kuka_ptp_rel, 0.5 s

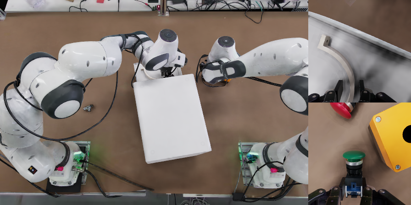R joints 44 24 -14 -130 10 154 67, 465 -261 30, 0 1 -100, -70 -71 0, 29. L joints -41 35 -11 -95 6 130 2, 428 -5 111, 0 0 -100, -83 -56 0, 29. Camera -43 38 1056, 32 2 -95, 0 -100 -2

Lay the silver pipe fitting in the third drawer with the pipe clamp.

R: PTP_REL {A1 0.05, A2 -0.02, A3 -0.03, A4 -0.02, A5 0.01, A6 0.06, A7 0.02}
R: GRIP(49.6)
L: PTP_REL {A1 -0.06, A2 -0.04, A3 0.04, A4 -0.05, A5 -0.08, A6 -0.05, A7 0.06}
L: GRIP(29.0)
